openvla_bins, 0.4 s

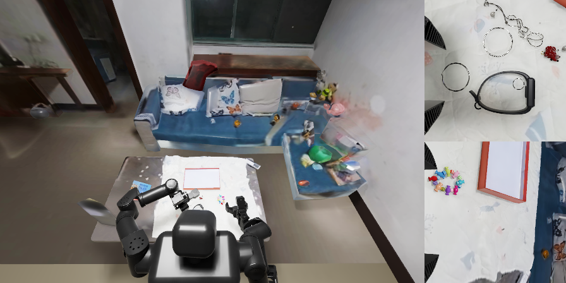R 151 419 1156, -15 -16 98, 98 -11 14, 94. L -194 492 1165, -2 66 75, 58 62 -53, 64. Camera 1259, 2 -67 -74

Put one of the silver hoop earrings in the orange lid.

128 128 128 128 128 128 255 129 144 147 127 128 128 173
